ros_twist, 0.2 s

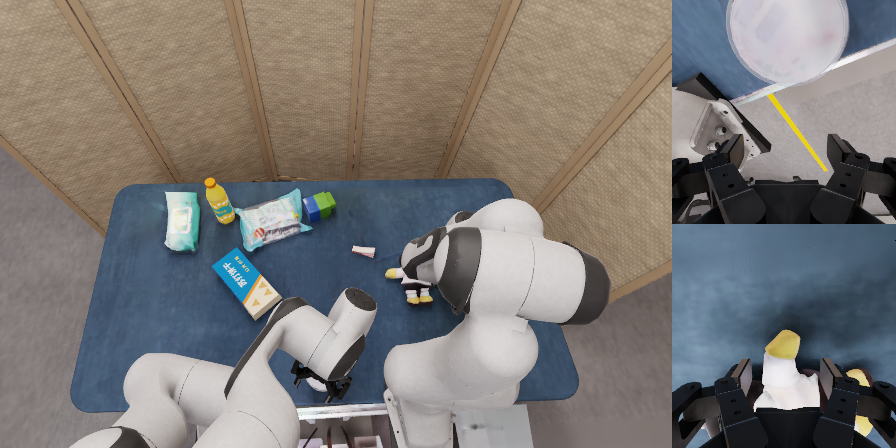R 328 -352 53, 1 0 -100, -99 11 -1, 58. L 10 28 139, -40 34 -85, -49 -87 -11, 70. Camera -101 -17 1158, 49 -3 -87, -5 -100 1

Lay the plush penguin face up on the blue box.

right_twist: {linear: {x: 0.002, y: 0.002, z: -0.009}, angular: {x: 0.00, y: 0.00, z: 0.00}}
right_gripper: {position: 0.058}
left_twist: {linear: {x: -0.007, y: -0.005, z: -0.003}, angular: {x: 0.02, y: 0.04, z: 0.02}}
left_gripper: {position: 0.070}
